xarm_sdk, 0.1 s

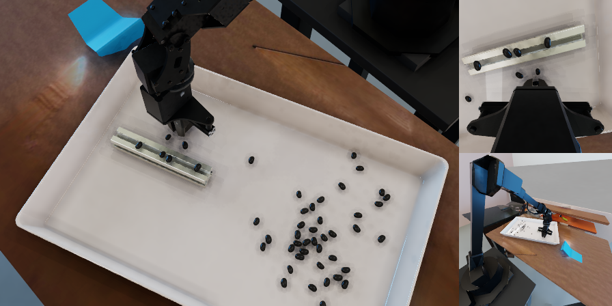R 349 -63 15, -1 0 -100, 14 -99 0, 7. Camera 516 209 533, -31 -35 -89, -74 67 0
arm.set_servo_cartesian([349.1, -62.5, 15.0, -179.7, 0.8, 7.9])
arm.set_gripper_position(111)

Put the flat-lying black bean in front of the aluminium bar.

arm.set_servo_cartesian([349.5, -66.5, 17.8, -180.0, 0.1, 7.5])
arm.set_gripper_position(33)
